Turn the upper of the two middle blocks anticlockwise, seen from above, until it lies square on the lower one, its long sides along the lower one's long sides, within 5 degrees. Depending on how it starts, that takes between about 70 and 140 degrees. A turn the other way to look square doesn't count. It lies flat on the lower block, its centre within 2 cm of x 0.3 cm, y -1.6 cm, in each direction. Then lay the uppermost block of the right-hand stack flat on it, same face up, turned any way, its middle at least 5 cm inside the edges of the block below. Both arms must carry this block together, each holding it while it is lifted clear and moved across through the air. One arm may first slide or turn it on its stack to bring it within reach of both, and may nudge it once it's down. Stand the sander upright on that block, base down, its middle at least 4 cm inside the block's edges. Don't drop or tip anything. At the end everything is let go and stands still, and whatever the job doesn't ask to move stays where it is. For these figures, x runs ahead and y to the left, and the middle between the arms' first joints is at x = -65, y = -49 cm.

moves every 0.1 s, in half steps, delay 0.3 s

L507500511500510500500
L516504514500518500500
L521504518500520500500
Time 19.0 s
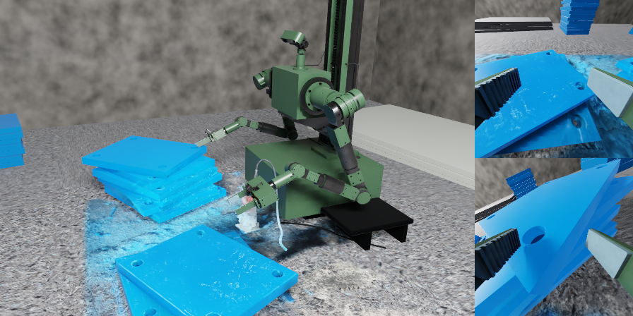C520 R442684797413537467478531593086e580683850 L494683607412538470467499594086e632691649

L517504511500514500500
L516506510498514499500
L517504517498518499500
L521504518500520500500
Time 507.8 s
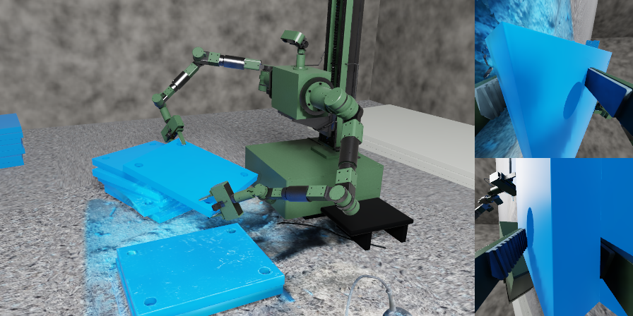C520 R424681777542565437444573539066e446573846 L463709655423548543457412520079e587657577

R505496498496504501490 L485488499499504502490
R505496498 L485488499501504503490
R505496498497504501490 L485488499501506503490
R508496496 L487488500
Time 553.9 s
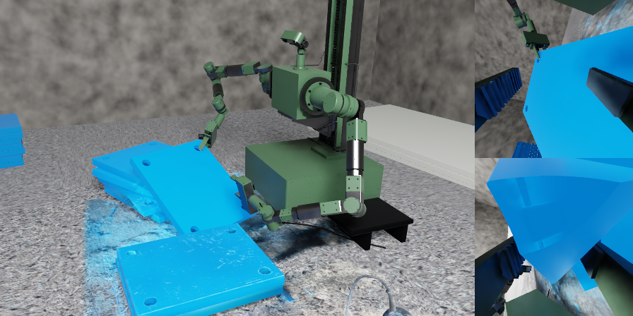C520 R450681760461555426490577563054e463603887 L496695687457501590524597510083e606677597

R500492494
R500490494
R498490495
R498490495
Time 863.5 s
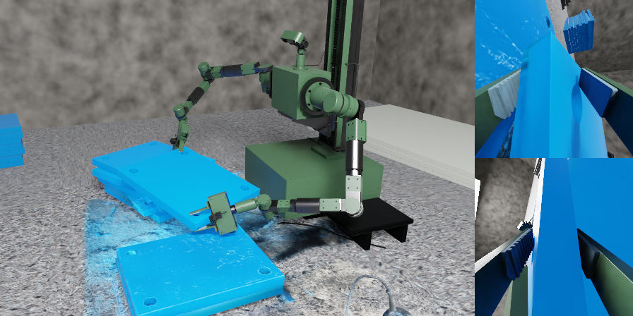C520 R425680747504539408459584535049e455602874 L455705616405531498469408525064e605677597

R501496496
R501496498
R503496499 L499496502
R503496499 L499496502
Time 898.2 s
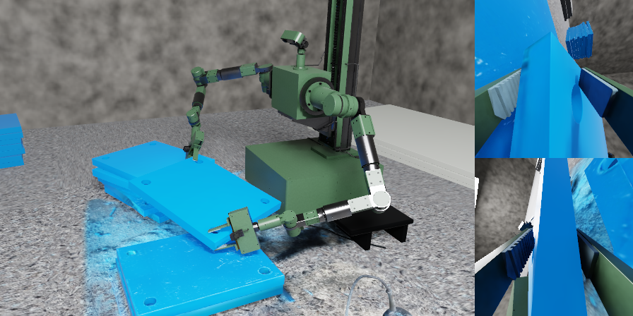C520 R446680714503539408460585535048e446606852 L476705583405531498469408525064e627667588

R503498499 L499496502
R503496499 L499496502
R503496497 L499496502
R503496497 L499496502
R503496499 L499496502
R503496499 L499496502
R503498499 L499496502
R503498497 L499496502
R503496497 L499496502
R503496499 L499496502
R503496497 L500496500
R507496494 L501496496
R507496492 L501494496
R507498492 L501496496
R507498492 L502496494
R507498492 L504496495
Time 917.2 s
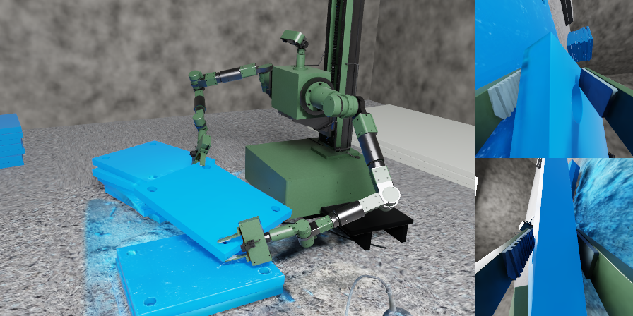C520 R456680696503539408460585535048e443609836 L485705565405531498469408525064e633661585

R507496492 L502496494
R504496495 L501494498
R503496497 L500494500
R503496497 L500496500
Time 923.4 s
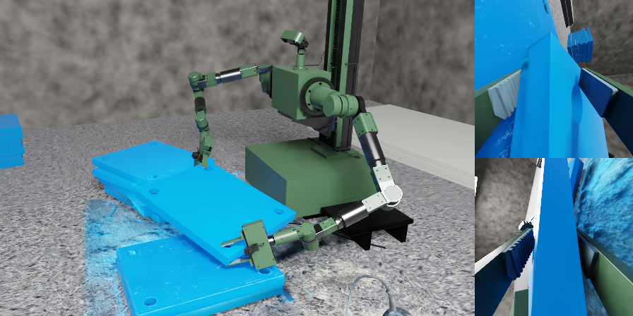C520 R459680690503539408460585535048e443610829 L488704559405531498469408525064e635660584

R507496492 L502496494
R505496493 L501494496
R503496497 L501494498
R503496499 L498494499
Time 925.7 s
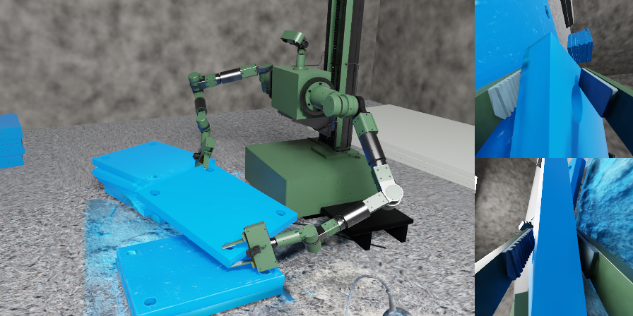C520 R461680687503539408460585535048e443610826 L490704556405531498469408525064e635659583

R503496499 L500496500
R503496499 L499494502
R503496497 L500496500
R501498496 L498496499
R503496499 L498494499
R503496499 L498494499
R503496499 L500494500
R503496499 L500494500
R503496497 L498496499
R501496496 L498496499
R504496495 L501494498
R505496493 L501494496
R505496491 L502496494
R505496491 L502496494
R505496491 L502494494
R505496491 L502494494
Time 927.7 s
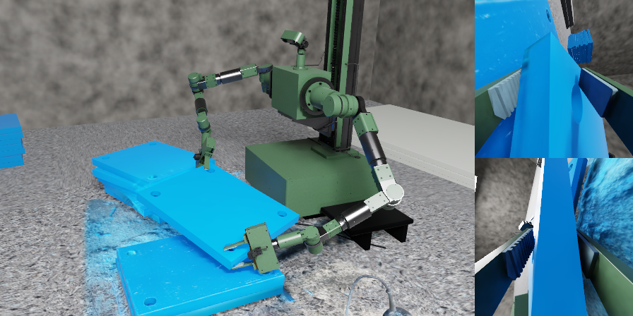C520 R462680685503539408460585535048e443610824 L491705554405532498469408525064e635658583

R503496499 L500494500
R503496499 L498496499
R503496497 L498496499
R503496497 L499494502
R503496499 L500494500
R503496499 L498494499
L498494499
R503496499 L498494499
R503498499 L500496500
R504498495 L501496498
R505496493 L500494494
R505496491 L502494494
R505496491 L502494494
R505496491 L503494492
R505498491 L503494492
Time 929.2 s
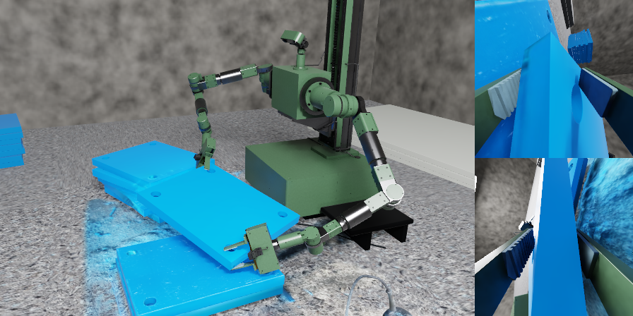C520 R462680684503539408460585535048e443611823 L491705553405532499469408525064e635658583

R505496493 L499494496
R503496497 L498494499
L498494499
R503496499 L500494500
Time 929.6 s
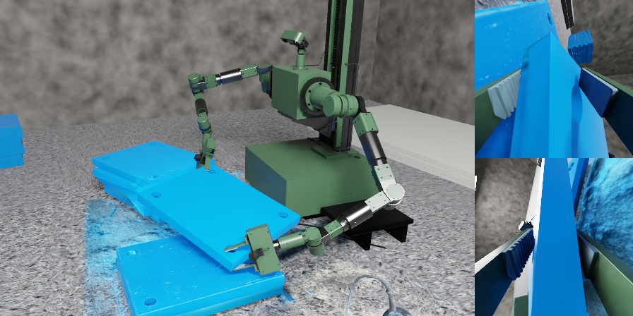C520 R463680683503539408460585535048e443611822 L492705552405532498469408525064e636658582

R503496499 L500494500
R503496497 L498494499
R501498496 L498494499
R503496499 L500494500
R503496499 L500496500
R503496499 L498496499
R503496499 L498494499
R503498499 L498494499
R503496497 L497494501
R504496495 L501494498
R505496493 L502494494
R505496491 L502494494
R505496491 L502494494
R505498491 L501494492
R505498491 L500494494
R505496493 L501494496
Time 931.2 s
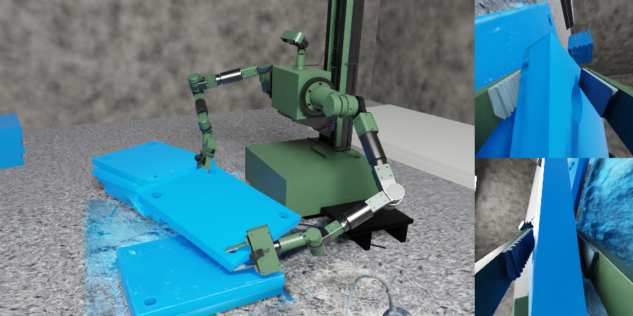C520 R463680682503539408460585535048e443611821 L492705551405532498469408525064e636658582

R503496497 L501494498
R503496499 L498494499
R503496499 L498494499
R503496499 L497494501
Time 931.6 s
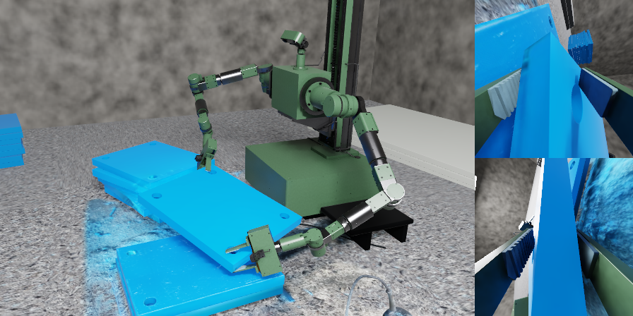C520 R464680681503539408460585535048e443611820 L492705550405532498469408525064e636657582

R503496499 L500494500
R503496497 L500494500
R501498496 L498494499
R501496498 L498494499
R503496499 L498494499
R503496499 L498494499
R503496499 L500494500
R503498497 L500494500
R504498495 L501494498
R505498493 L500494494
R505498491 L500494494
R505498491 L500494494
R505500491 L502492494
R505500491 L502492494
R504498495 L501494496
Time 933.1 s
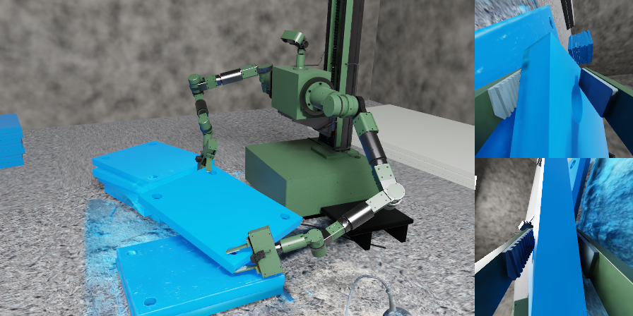C520 R464680680503539408460585535048e443612819 L493705549405532498469408526064e636657582

R503496499 L498494499
R503496499 L498494499
R503496499 L498494499
R503498497 L498494499
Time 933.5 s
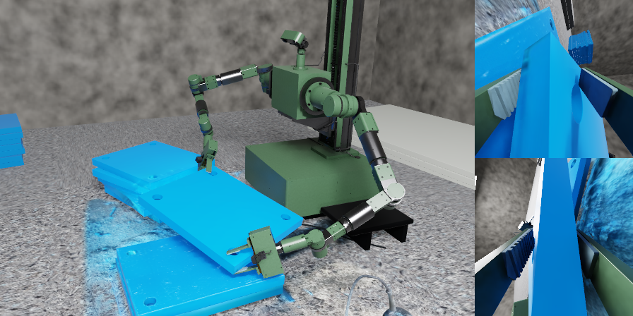C520 R465680679503539408460585535048e444612818 L493705548405532498469408526064e636657582

R503498497 L498492499
R503496499 L500494500
R503496499 L500494500
R503496499 L497492501
R503496499 L498494499
R501496496 L498494499
R503496497 L498494499
R503496499 L498494499
R503498497 L501492498
R505500493 L502492494
R505500491 L502494494
R505500491 L500494494
R505498491 L500494494
R505498491 L500492494
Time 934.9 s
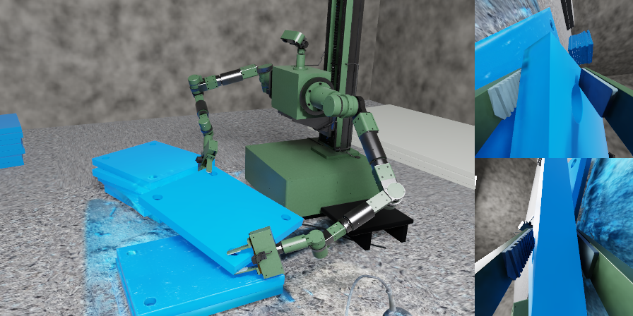C520 R465681678503539408460585535048e444612817 L494705547405532498469409526064e636657581

R504498495 L499492496
R503498497 L499492497
L500494500
R503496499 L499494502
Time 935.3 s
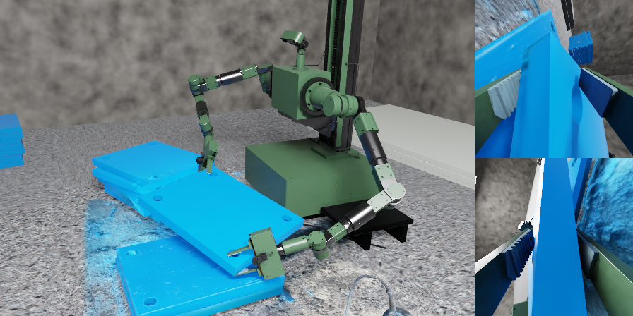C520 R465681677503539408460585535048e444613816 L494705546405532498469409526064e636656581

L497492501
L498492499
R503498499 L498494499
L498494499
R503496499 L498492499
R503496499 L500492500
R503498499 L500492500
R503498497 L498494499
R501496498 L498494499
L498494499
R504498495 L499494497
R505500493 L501492496
R505500493 L502492494
R505500491 L501494492
R505500491 L500494494
R505498491 L500492494
R504498495 L501492496
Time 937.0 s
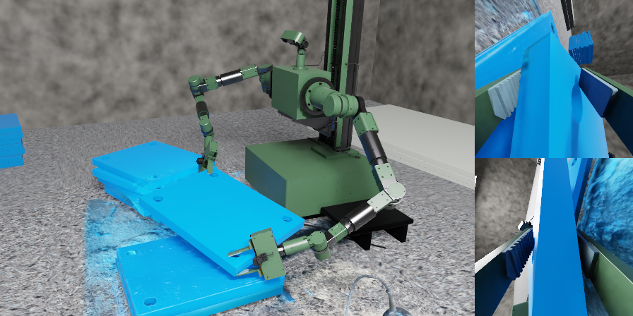C520 R466682676503539408460585535048e444613815 L495705544405532498469409526064e636656581

R503498497 L499492497
R503498499 L498492499
R503498499 L497492501
R503496499 L497492501
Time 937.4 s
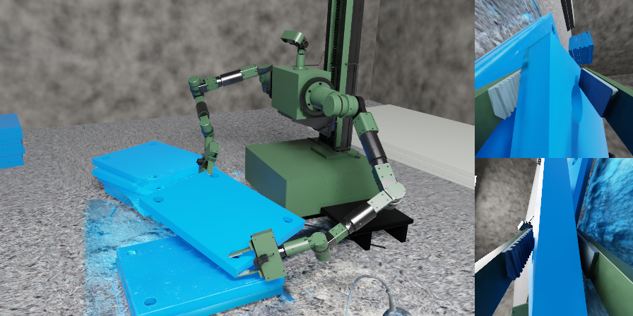C520 R466682675503539408460585534048e444614814 L495705543405532498469409527064e635656581

R503496499 L500492500
L500492500
R503496499 L498494499
R503498499 L498492499
L498492499
R503496497 L498494499
R501496498 L498494499
L498492499
R504498495 L499492497
R505498493 L502494494
R505498491 L502492494
R505496491 L500492494
R505496491 L501492492
R507498492 L500492494
R504498495 L501492496
R503496497 L499492497
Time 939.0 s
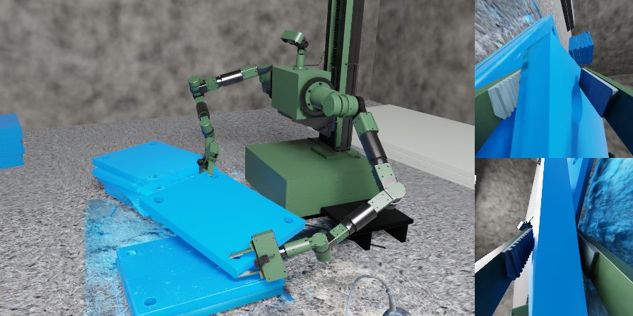C520 R467682674503539408460585535049e445614813 L496705542405532498469409527064e635656580

R503496499 L498494499
R503496499 L498492499
R503496497 L498492499
R503496499 L498494499
R503498499 L500492500
L500492500
R503496499 L498494499
R503496499 L498494499
R503496497 L498492499
R503498497 L498492499
L498492499
R503496497 L499494497
R505496493 L500492494
R505498491 L503492492
R505498491 L502492494
R505496491 L500492494
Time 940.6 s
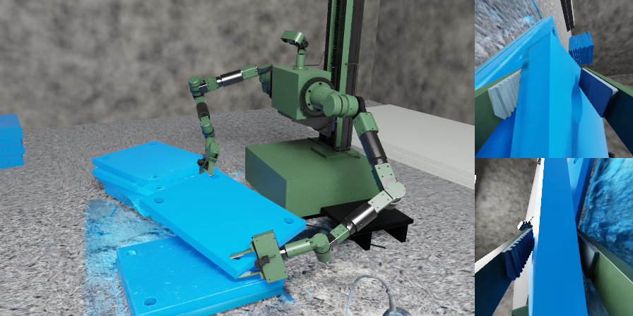C520 R467682673503539408460585535049e445614811 L496705541405532499469409527064e635655580

R507496492 L501494492
R506498496 L499492496
R503498497 L498492499
R503496499 L498494499
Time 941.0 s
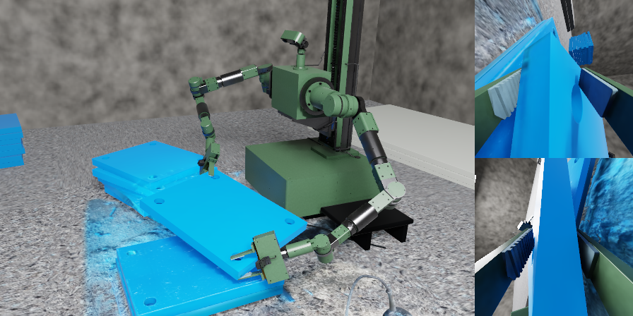C520 R468682672503539408460585535049e445614810 L497705540405532499469409527064e635655580

R503496499 L498494499
R503496499 L498492499
R503496497 L500492500
R503496497 L500492500
R503496499 L498492499
R503498499 L498494499
R503498499 L498494499
R503496499 L498492499
R503496499 L498492499
R503496497 L498492499
R504498495 L499492496
R505498493 L500492494
R505496491 L500492494
R505496491 L503492492
R507498492 L503492492
R507496492 L500492494
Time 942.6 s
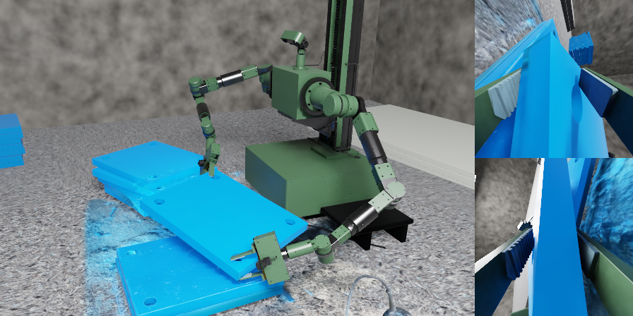C520 R468682671503539408460585535049e445614809 L497705539405532499469409527064e635655580

R504496495 L499494496
R503498497 L499492497
R503498497 L498492499
R503496499 L498492499
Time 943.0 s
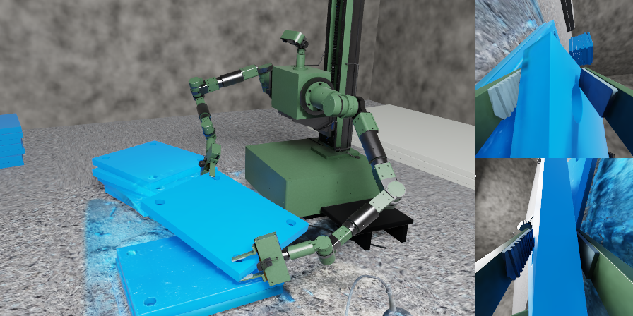C520 R469682670503539408460585535049e445614808 L498705538405532499469409527064e635655579

R503496499 L498492499
R503496499 L498492499
R503496499 L499492497
R503496497 L498492499
R503496497 L498492499
R503498499 L498492499
R503498499 L498492499
R503496497 L499492497
R503496497 L500494500
R503496497 L501494498
R507498494 L500492494
R507498492 L501492492
R507496492 L501492492
R505496491 L501492492
R505496491 L501492492
R504496495 L499492496
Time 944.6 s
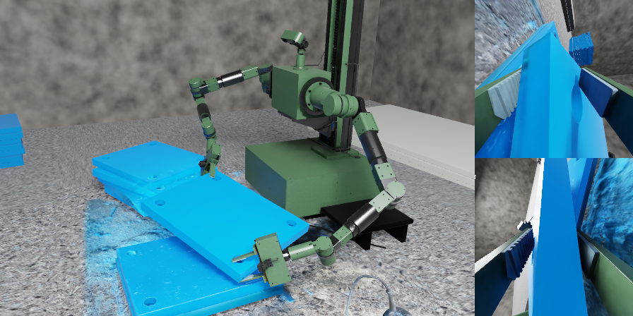C520 R469682668503539408460585535049e446614807 L498705537405532499469409527064e635654579

R503498497 L499492497
R503498497 L498492499
R503496497 L498492499
R503496499 L499492497
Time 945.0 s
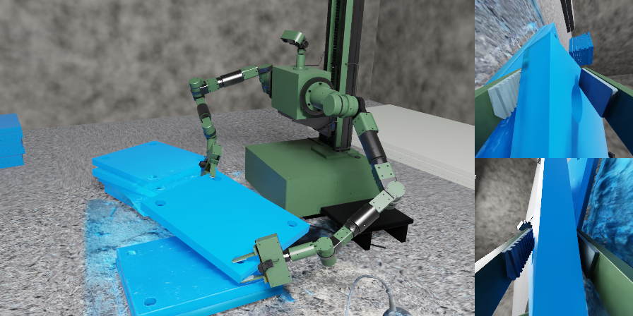C520 R470682668503539408460585535049e446614806 L498705536405532499469409527064e634654579

R503496499 L498492499
R505496498 L498494499
R503498499 L501492498
R503496499 L500492500
R503496499 L498492499
R503496499 L498492499
R503498499 L498492499
R503498497 L499492497
R504498495 L499494496
R505498493 L500496494
R507500492 L501496492
R505500491 L501496492
R505500491 L500494494
R507500492 L501494492
R506498496 L499494496
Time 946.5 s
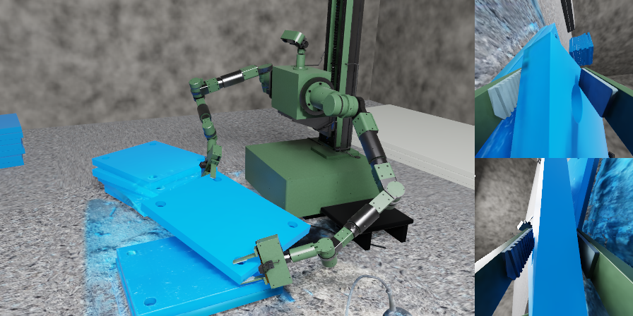C520 R470683666503539408460585535049e446615805 L499705535405532499469409527064e634654579

R503496497 L499492497
R503496497 L499492497
R503496499 L498492499
R503496499 L498492499
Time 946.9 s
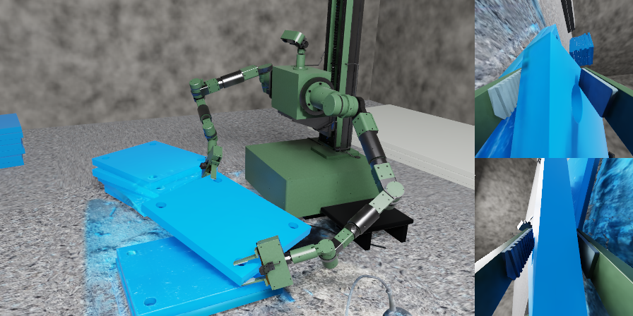C520 R470683666503539408460585535049e447615804 L499706534405532499469409527064e634654579

R503498497 L499492497
R503498497 L499492497
R503496499 L498492499
R503496499 L498492499
R503496497 L498492499
R503496497 L499492497
R503496499 L499492497
R503496499 L498492499
R504498495 L499494497
R507500494 L500494494
R507500492 L501494492
R505498491 L501494492
R505498491 L501496492
R507500492 L501496492
R507500494 L499494496
R503498497 L499492497
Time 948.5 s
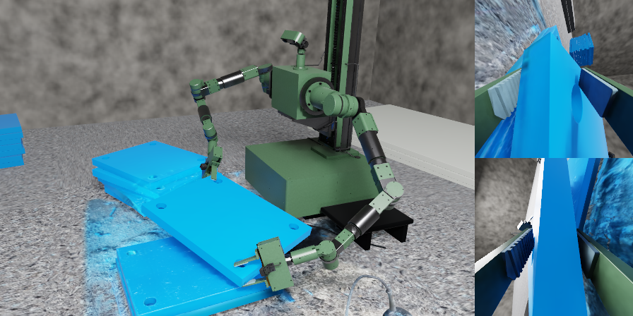C520 R471684664503539408460585535049e447616803 L500706532405532499469409527064e633654579

R503496497 L499492497
R503496497 L498492499
R503496499 L498492499
R504496499 L499492497
R503496497 L498492499
R503496497 L498492499
R503496499 L499492497
R503496499 L499492497
R503496497 L498492499
R505496498 L498492499
R504496499 L499492497
R503500499 L499494497
R503502497 L499496497
R503502497 L499498497
R505502498 L499498497
R503502497 L499498497
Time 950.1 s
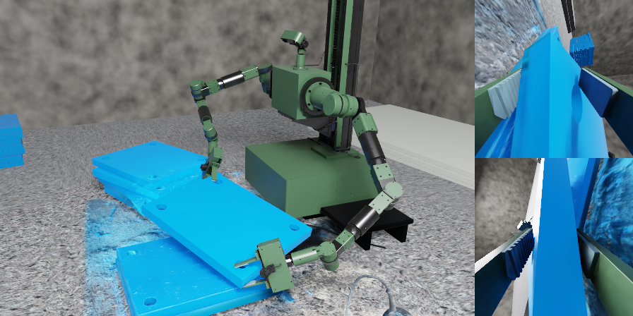C520 R471684664503539408460585535049e447617802 L500707532405532499469409527064e633655579

R503502497
R503500497 L499494497
R503498497 L499492497
R505496498 L498492499
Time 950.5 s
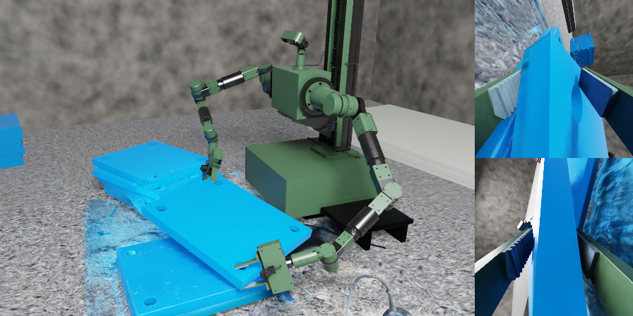C520 R471685664503539408460585535049e448618802 L500708532405532499469409527064e632655579

R504496499 L498492499
R503496499 L499492497
R503496497 L499492497
R503496497 L498492499
R503496497 L498492499
R503498499 L498492499
R503496499 L498492499
R505496498 L499492497
R505496498 L499492497
R503496497 L498492499
R503498497 L498494499
R503502497 L499496497
R505502498 L499498497
R505502498 L499498497
R503502497 L499496497
R503502497 L499496497
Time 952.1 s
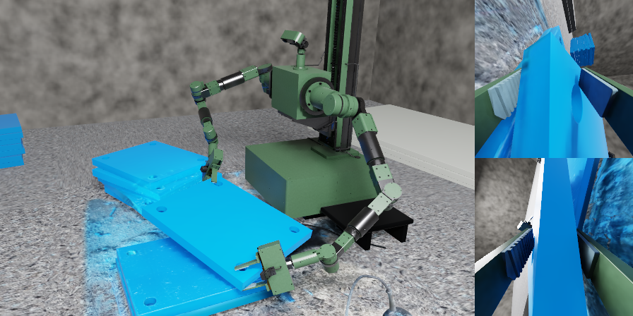C520 R471686663503539408460585535049e448619802 L500709531405532499469409527064e632656579

R503500497 L499494497
R503498497 L498494499
R505496498 L498492499
R504496499 L498492499
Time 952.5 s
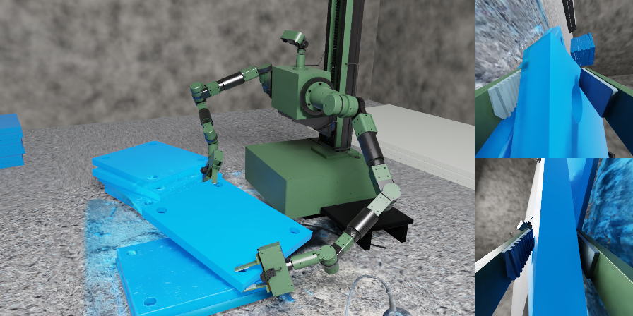C520 R471687663503539408460585535049e448620802 L500710531405532499468409527064e631657580

R503496499 L498492499
R503496497 L499492497
R505496498 L499492497
R503496497 L498492499
R503496497 L498492499
R504496499 L498492499
R503496499 L498492499
R503496497 L498490499
R503496497 L499492497
R505500498 L499494497
R505502498 L498496499
R503502497 L499498497
R503502497 L499498497
R505502498 L498496499
R505502498 L498496499
R503498497 L499494497
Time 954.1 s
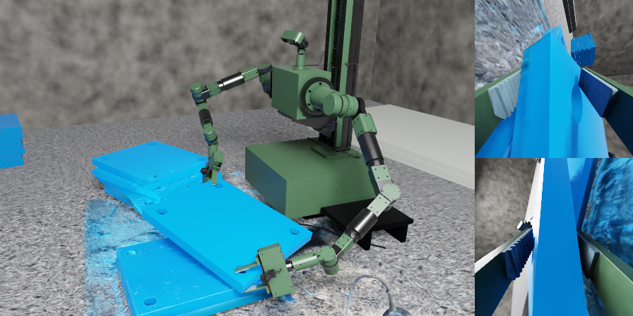C520 R471689663503539408460585535049e448621802 L500711531405532499468409527064e631657580

R503496497 L499494497
R505496498 L498492499
R505496498 L498492499
R503498497 L498492499
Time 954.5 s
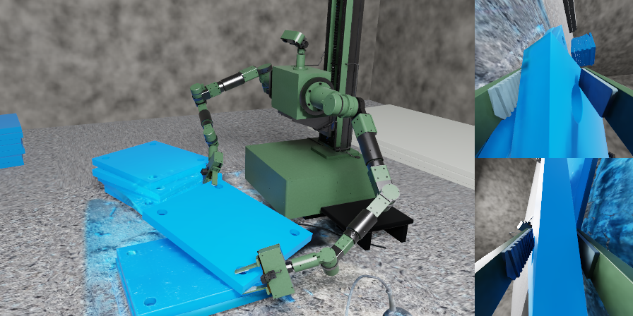C520 R471689663503539408460585535049e449622801 L500712531405532499469409527064e631658580

R503496497 L498492499
R505496498 L498492499
R504496499 L498492499
R503496499 L498490499
R505496498 L498490499
R503496497 L498492499
R503496497 L498492499
R505496498 L498492499
R503498497 L499494497
R503502497 L499496497
R505502498 L498498499
R505502498 L498498499
R505502498 L497496497
R505502498 L497496497
R505500498 L498494499
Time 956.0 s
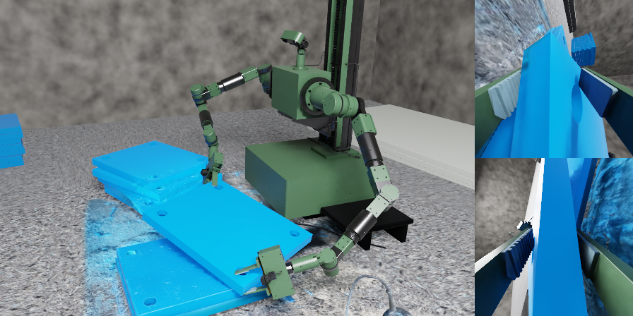C520 R471690663503539408460585535049e449622801 L500713531405532499468409527064e630658580

R503498497 L498494499
R503496497 L499492497
R505496498 L498492499
R505496498 L498492499
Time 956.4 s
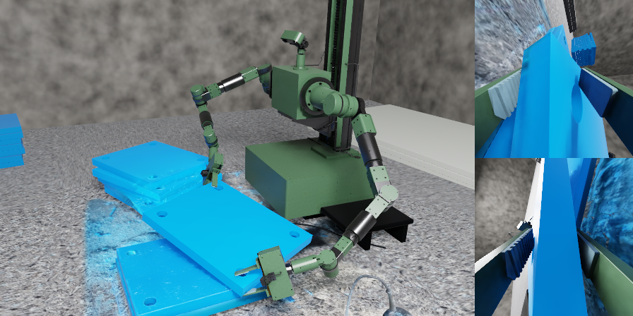C520 R471691663503539408460585535049e449623801 L500713531405532499468409527064e630658581

R503496497 L498492499
R505496498 L498492499
R505496498 L499492497
R505496498 L498490499
R505496498 L498492499
R504496499 L498492499
R503496497 L498492499
R503496497 L498492499
R505500498 L498492499
R504502499 L498494499
R503502499 L498494499
R503502499 L498492499
R503502497 L498492499
R503502497 L498494499
R504500499 L498492499
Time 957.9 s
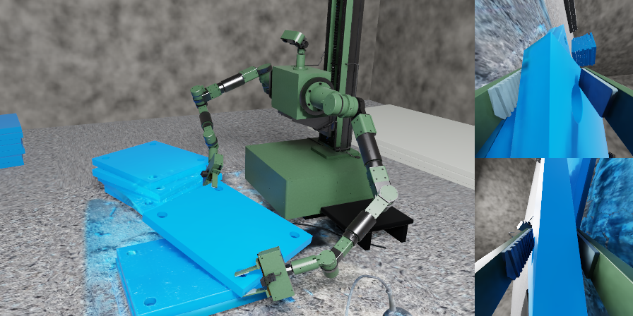C520 R472692663503539408460585535049e449624801 L500714531405533498468409527064e629659581

R504498499 L498490499
R503496497 L498492499
R503496497 L498492499
R504496499 L498490499
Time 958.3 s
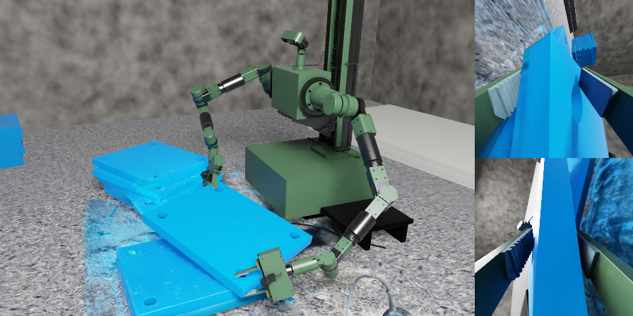C520 R472693663503539408460585535049e450625801 L500714531405533499468409527063e629659581

R503496499 L498490499
R503498497 L498492499
R503498497 L498490499
R503496499 L498490499
R504496499 L498492499
R504496499 L498490499
R503498497 L498490499
R503498497 L498492499
R503496497 L498492499
R503496499 L498492499
R504498499 L498492499
R503502499 L498492499
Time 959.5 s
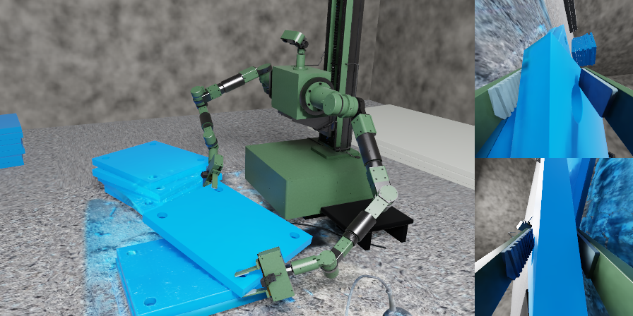C520 R471693663503539408460585535049e450625801 L500714531405532499468409527063e629659581

R503502497 L498492499
R503502497 L498494499
R503502499 L498494499
R504504499 L497494501
R504502499 L498492499
R503498499 L498492499
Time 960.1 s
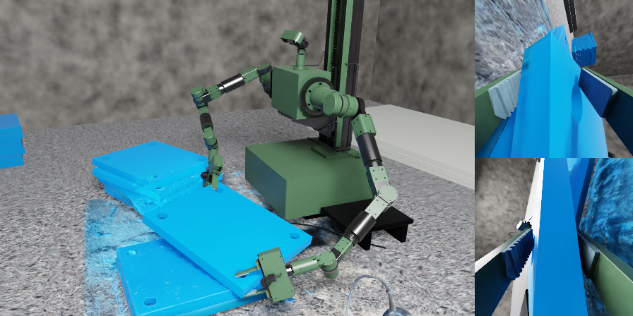C520 R471694663503539408460585535049e450626801 L500715530405532498468409527063e629659581

R503496497 L498492499
R503496497 L498492499
R503496497 L497492501
R503496499 L498492499
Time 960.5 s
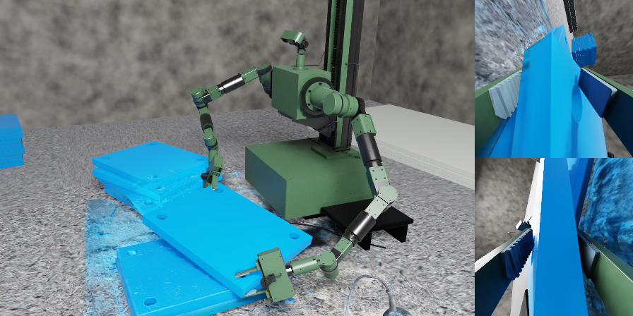C520 R471694663503539408460585535049e450627802 L500715531405532499469409527062e629659581

R504496499 L498492499
R505498498 L498492499
R503498497 L498492499
R503496497 L498492499
R505496498 L498492499
R505496498 L498492499
R504496499 L498492499
R504498499 L497492501
R503502497 L497492501
R503504497 L498492499
R504504499 L498492499
R504502499 L498492499
R503502497 L498492499
R505500498 L498492499
R504498499 L497492501
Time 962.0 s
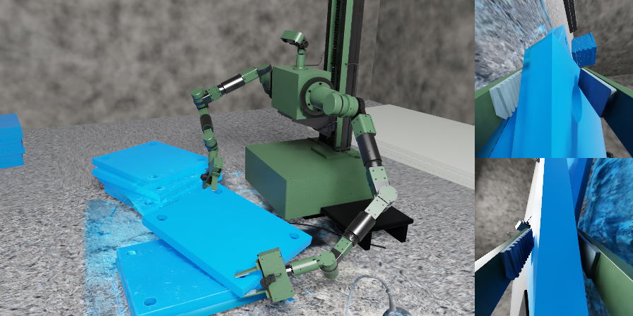C520 R471696663503539408461585535050e451628802 L500715530405532498468409528062e629659581

R505498498 L497492501
R505498498 L498492499
R505496498 L500492500
R505496498 L498492499
R505496498 L498492499
R505496498 L498492499
R505496498 L498492499
R503496497 L497492501
R505496498 L498492499
R505496498 L500492500
R505496498 L500492500
R505498498 L498492499
R504502499 L497492501
R505504498 L497492501
R503504497 L498492499
R504502499 L498494499
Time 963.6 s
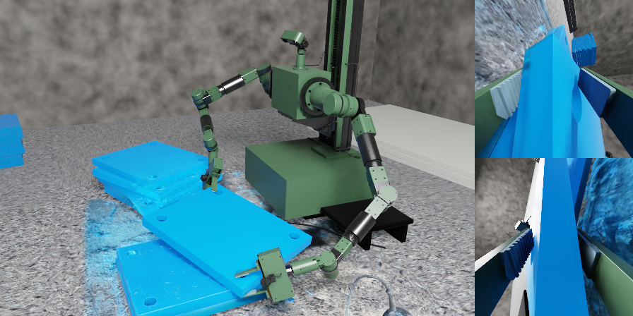C520 R471697663503539408461585535050e451628802 L500715530405532498468409528061e629659581

R504502499 L497494501
R505500498 L497492501
R505498498 L498492499
R503496497 L498492499
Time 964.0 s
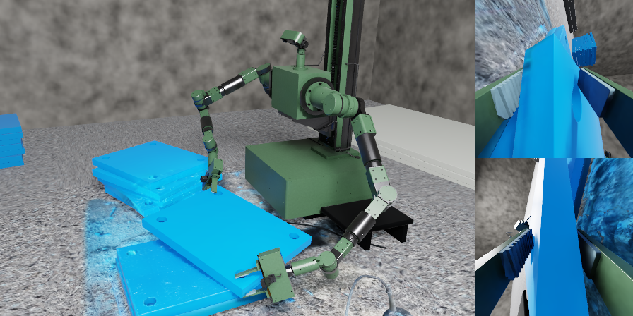C520 R471698663503539408461585535051e451630802 L500715530405532498468409528060e629659581

R505496498 L497492501
R505496498 L497492501
R505496498 L498492499
R505496498 L498492499
R505496498 L499492502
R505496498 L497492501
R505496498 L498492499
R505496498 L498492499
R505496498 L497492501
R505496498 L497492501
R505500498 L498492499
R505502498 L498492499
R505502498 L499492502
R505502498 L499492502
R504504499 L497494501
R504504499 L497494501
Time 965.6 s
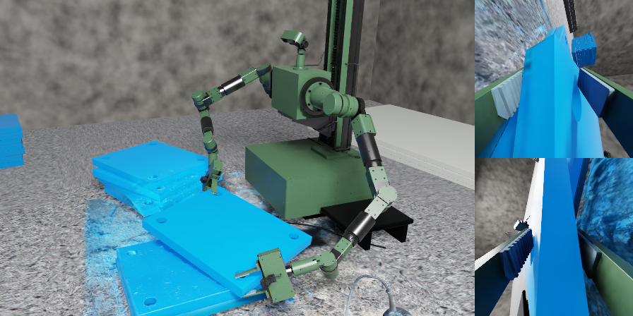C520 R471699663503539408461585535051e452631802 L500715530405532498468409528060e629659581

R505500498 L497492501
R503498497 L498492499
R503496497 L498492499
R505496498 L497492501
